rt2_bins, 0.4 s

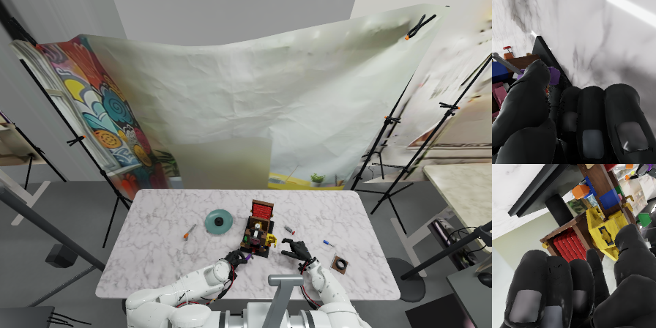R 409 -151 133, 6 100 2, -96 6 -27, 32, tips 15 -131 210, 29 -160 196, 12 -122 113, 25 -126 115, 25 -115 98. L 365 59 77, 13 -96 -23, 63 26 -73, 13, tips -8 155 186, 2 163 189, -9 130 109, -4 127 98, 8 126 85. Camera -88 66 1320, 69 -1 -73, -1 -100 1

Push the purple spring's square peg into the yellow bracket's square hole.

0 128 128 128 128 128 127 170 128 128 128 128 128 128 128 128 128 128 128 128 128 128 128 124 98 134 102 167 155 255 128 128 128 128 128 128 128 128 128 128 128 128 128 128 128
